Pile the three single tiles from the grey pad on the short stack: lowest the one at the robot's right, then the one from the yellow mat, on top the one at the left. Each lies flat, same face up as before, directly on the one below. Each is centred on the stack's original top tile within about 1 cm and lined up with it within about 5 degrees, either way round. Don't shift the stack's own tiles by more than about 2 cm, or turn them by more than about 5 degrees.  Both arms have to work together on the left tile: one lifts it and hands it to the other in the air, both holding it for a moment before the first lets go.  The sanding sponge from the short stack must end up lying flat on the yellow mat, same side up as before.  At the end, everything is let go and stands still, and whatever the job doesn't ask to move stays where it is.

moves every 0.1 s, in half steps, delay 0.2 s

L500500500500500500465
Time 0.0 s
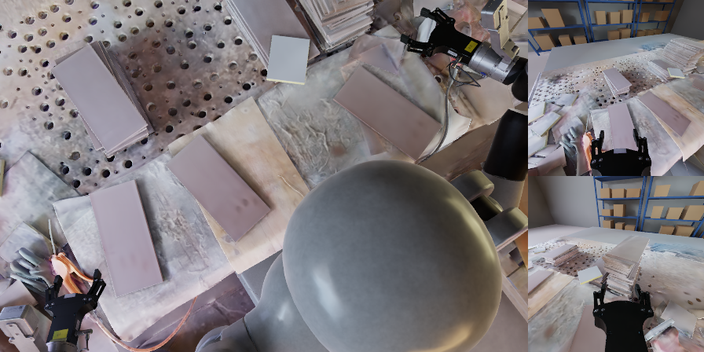C582 R582706364424527560562500579070e621724255 L409706231489561579599500515069e478668129

L500500500500500500465
L500500500500500500476
L500500500500500500493
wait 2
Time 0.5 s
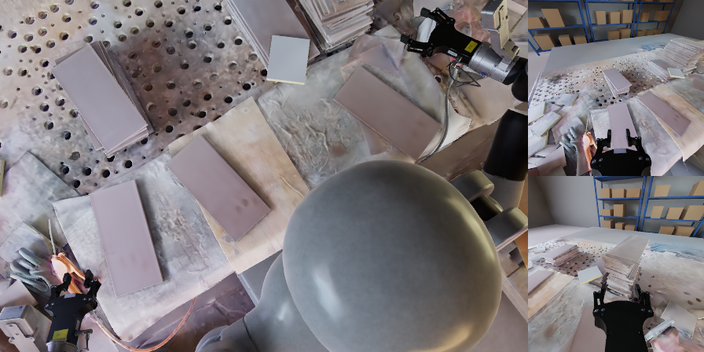C582 R582706364424527560562500579070e621724255 L409706231489561579599500515035e478668129

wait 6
L500502500e500504500
L497508501501498498500e499512502
L495518504505498496500e497526505
L490528506506498494500e493538508
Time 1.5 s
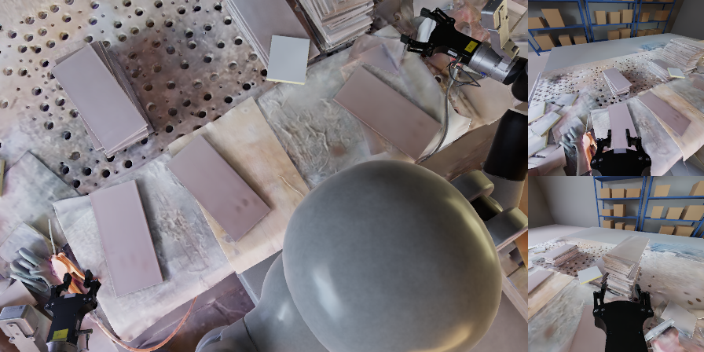C582 R582706364424527560562500579070e621724255 L409707231489561579599499515034e478669130

L490536513507498492500e491550511
L494544522508498491500e488560516
L498552531510500487500e485568521
L501558542510502487500e480574530
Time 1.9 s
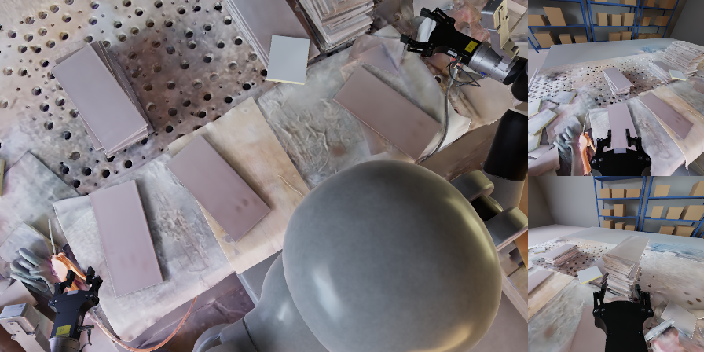C582 R582706364424527560562500579070e621724255 L408713233490559580599494516034e476677132

L506564557510504487500e476578537
L513564573510508487500e471580546
L523564585508512486500e466578554
L531562599507516488500e461574563
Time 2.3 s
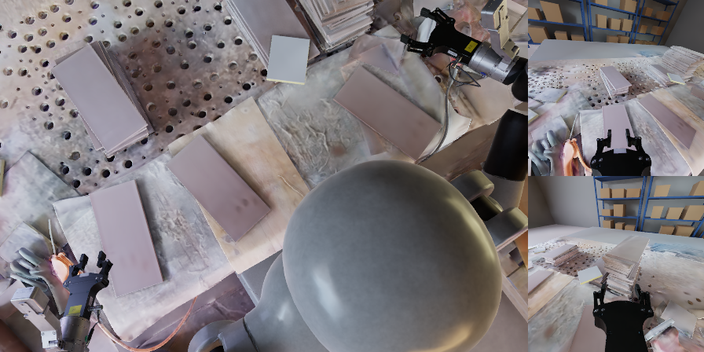C582 R582706364424527560562500579070e621724255 L409727241497555584598484514034e472692138

L537558607505520491500e457570570
L544550616501522494500e453564577
L549542619499526497500e450554582
L552534618499528502500e448544586
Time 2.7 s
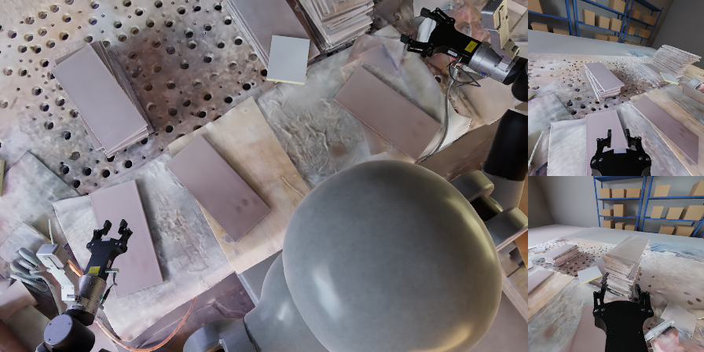C582 R582706364424527560562500579070e621724255 L416741261511553584597477502034e465706151

L551530615497528505500e447534587
L551524608495528509500e449524588
L546518600493528512500e450516587
L540512590491528516500e449506584
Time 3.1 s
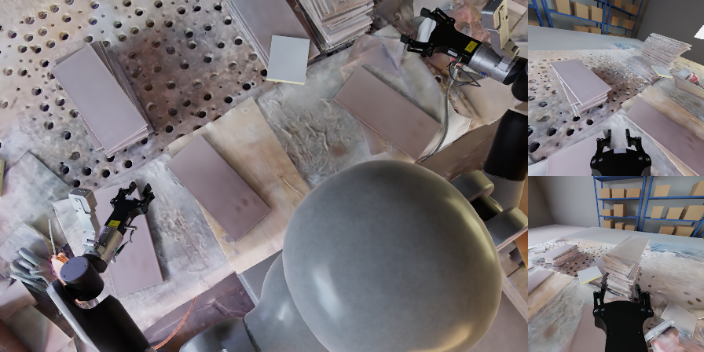C582 R582706364424527560562500579070e621724255 L427750284526555579596478483034e455715168

L531508578492526518500e453498577
L521506568493522519500e457492570
L515506557491518520500e464488562
L508506546491516520500e468486555
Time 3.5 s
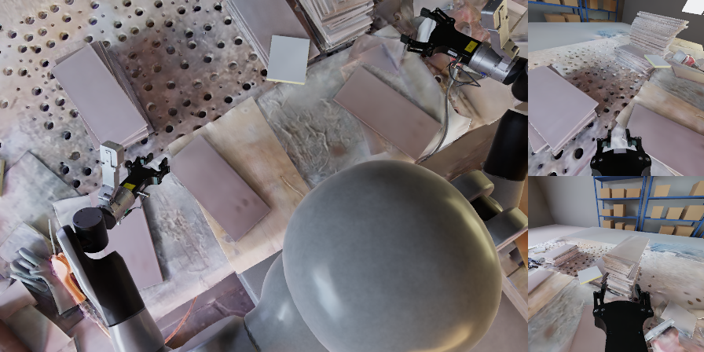C582 R582706364424527560562500579070e621724255 L435753301534564569593487466034e446716184

L503502539494514518500e471484546
L497500529495510516500e477484535
L493500519495508513500e484488528
L493500512498504508500e490492517
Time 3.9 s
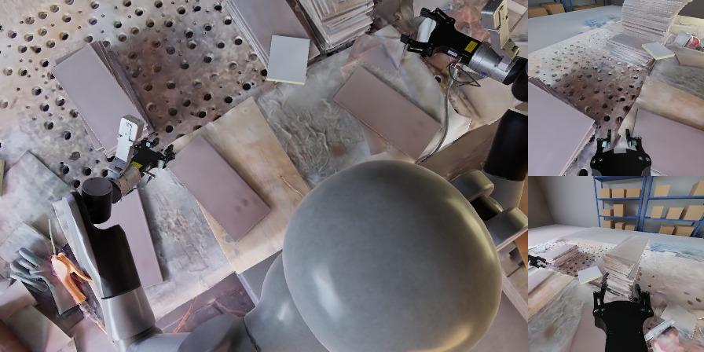C582 R582706364424527560562500579070e621724255 L437755309532572562590497457034e440714194

L496498507e496496507
hold
hold
hold
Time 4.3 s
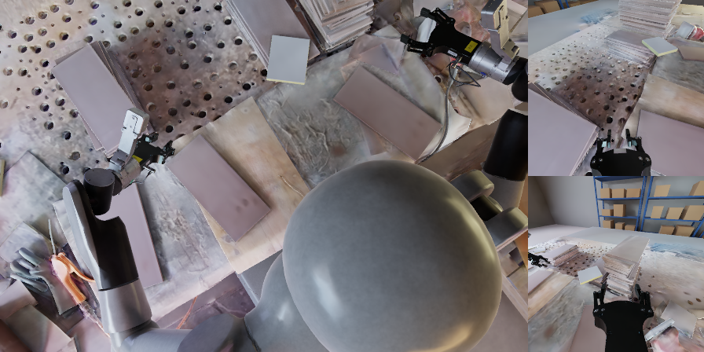C582 R582706364424527560562500579070e621724255 L436755312530574560589500455034e438712197

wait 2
L500504500
L500506500
L501508498
L503510499
L503512499
L505512499
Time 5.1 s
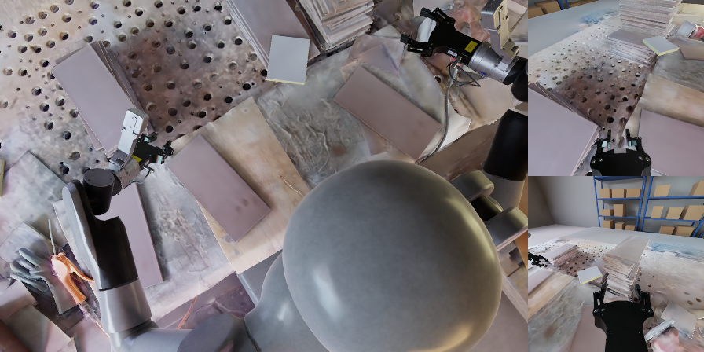C582 R582706364424527560562500579070e621724255 L436755312530574560589501455034e438712197

L505510499
L505510499e496496500
L503510499e494494499
L498510499
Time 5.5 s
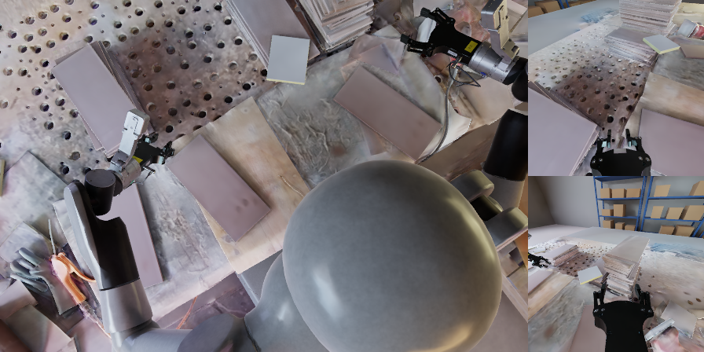C582 R582706364424527560562500579070e621724255 L436757312530574560589501455034e438713197

L500508500
L503508499
L503508499
L504510500
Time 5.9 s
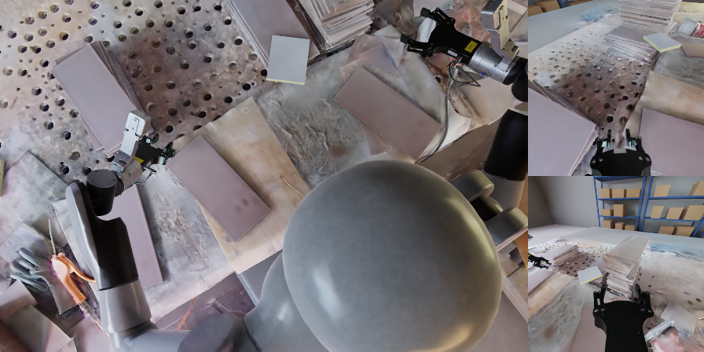C582 R582706364424527560562500579070e621724255 L436759312530574560589501455034e437712196

L504508500
L504508500
L503510499
L504510498
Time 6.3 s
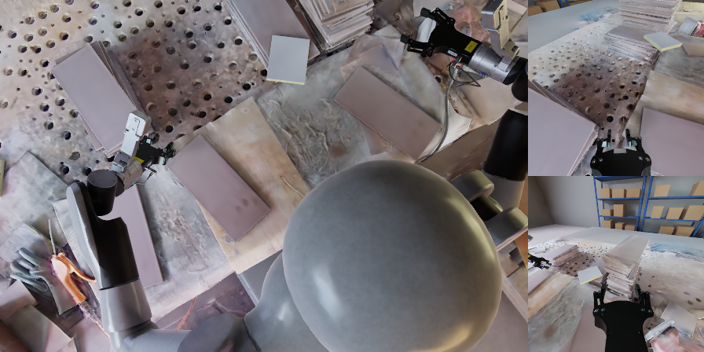C582 R582706364424527560562500579070e621724255 L436760312530574560589501455034e438712197

L500500500
hold
hold
hold
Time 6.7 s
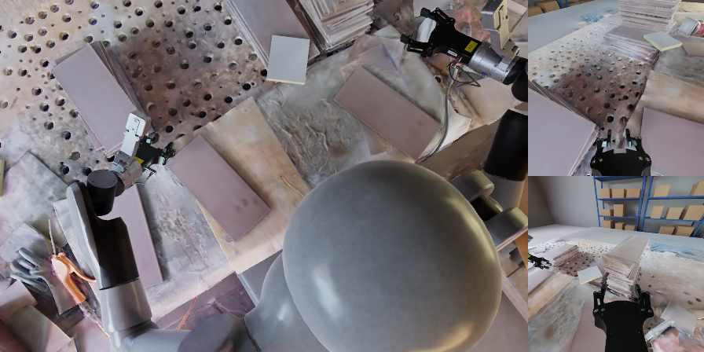C582 R582706364424527560562500579070e621724255 L436760312530574560589501455034e438712197

hold
L505498499
L508494498
L516494493
L520498486
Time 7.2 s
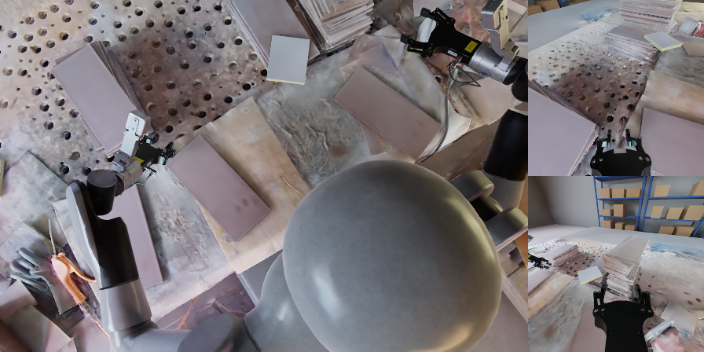C582 R582706364424527560562500579070e621724255 L436759312530574560589500455034e438712196

L520500482
L520500482
L522500483500502500500
L522500483
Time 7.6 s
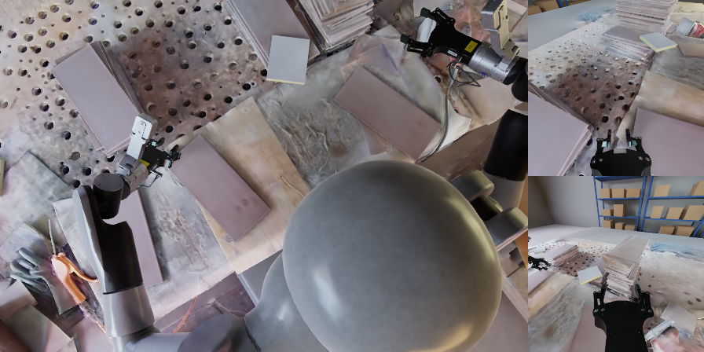C582 R582706364424527560562500579070e621724255 L440759309530574560589501454034e439713194

L524502482
L524502482
L524502482
L524502482
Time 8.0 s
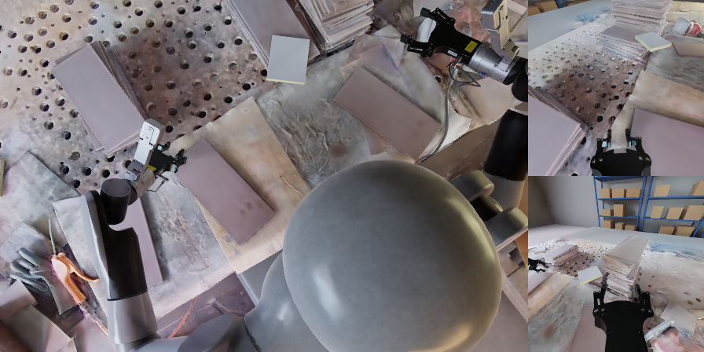C582 R582706364424527560562500579070e621724255 L444759307530574560589501454034e440713190

L525502480
L525502480498502499500
L525504480
L524502482
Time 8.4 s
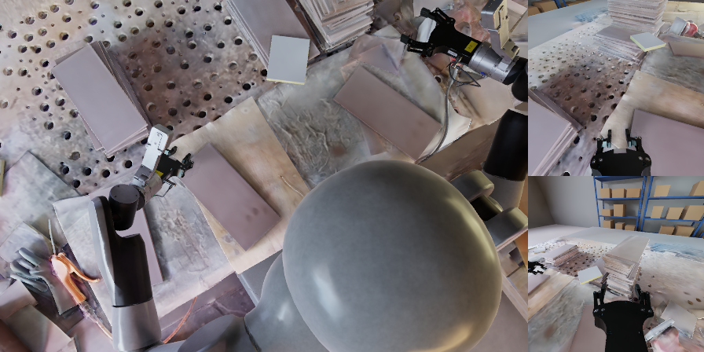C582 R582706364424527560562500579070e621724255 L448759303530574560589501454033e441714187

L525502480
L524502482501502498500
L524502482
L525502480
